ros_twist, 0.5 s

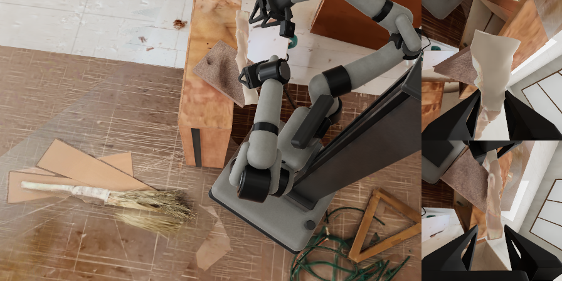R 295 -197 809, 44 43 -79, 56 56 61, 51. L 245 -62 718, 57 4 -82, 41 85 32, 39. Camera 42 448 1743, 17 -25 -95, -83 -55 0

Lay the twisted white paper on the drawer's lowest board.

right_twist: {linear: {x: 0.001, y: 0.006, z: -0.004}, angular: {x: 0.01, y: 0.00, z: 0.01}}
right_gripper: {position: 0.055}
left_twist: {linear: {x: 0.000, y: 0.000, z: 0.000}, angular: {x: 0.00, y: 0.00, z: 0.00}}
left_gripper: {position: 0.000}
